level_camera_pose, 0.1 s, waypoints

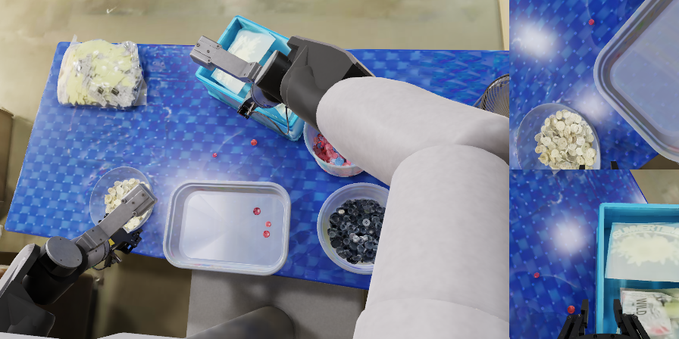R -181 752 352, -41 87 28, 56 -1 83, 31. L -445 778 96, -7 94 34, 63 31 -71, 32. Camera 869, -21 94 25, 98 22 0
R455688338459587528556499583031 L389695274493594534563531429032

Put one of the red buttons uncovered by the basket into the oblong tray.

R454685337458586528556500583032 L389694274493594534563530429032
